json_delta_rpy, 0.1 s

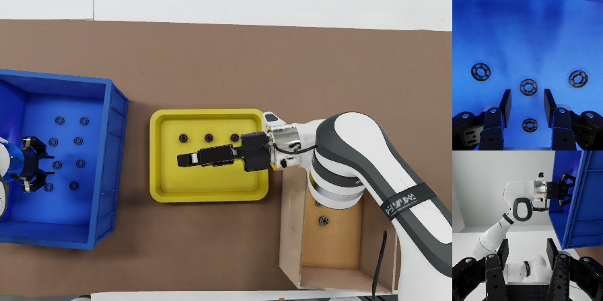R 481 61 296, -13 99 -2, -2 -2 -100, 55. L 481 456 45, -1 0 -100, 100 3 -1, 40. Camera 457 2 862, 8 -4 -100, 0 -100 4

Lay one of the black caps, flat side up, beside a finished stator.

{"right": {"position": {"x": -0.5, "y": 2.8, "z": -0.1}, "grip": 0.61}}
